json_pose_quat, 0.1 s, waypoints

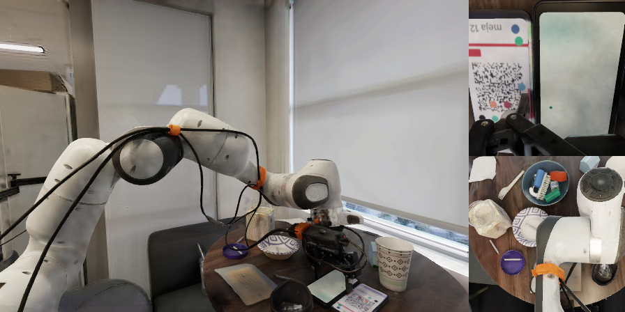R 668 -133 9, 1 -14 -99, -17 98 -14, 88. Camera 163 -556 411, 44 90 -7, 90 -44 -2
{"arm": {"position": [0.668, -0.133, 0.009], "rotation": [0.002, 0.083, -0.994, 0.070], "gripper": 0.088}}

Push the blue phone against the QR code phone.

{"arm": {"position": [0.667, -0.138, 0.008], "rotation": [-0.006, 0.084, -0.993, 0.077]}}
